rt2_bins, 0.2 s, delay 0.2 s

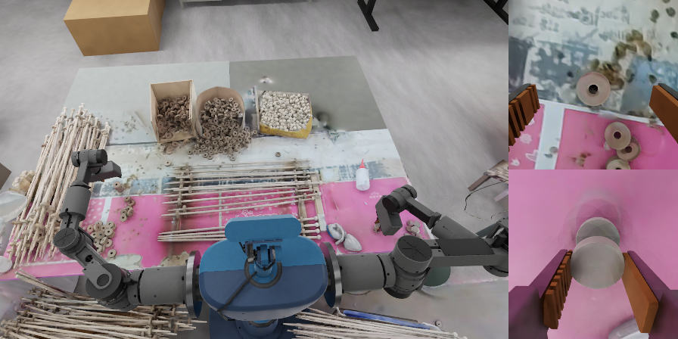R 264 -525 44, -1 0 -100, -100 5 1, 29. L 547 642 104, 32 6 -95, 21 -98 1, 68. Camera -179 25 1212, 55 -3 -84, -6 -100 -1

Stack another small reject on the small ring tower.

0 128 125 126 128 128 127 167 128 128 128 128 128 128 2
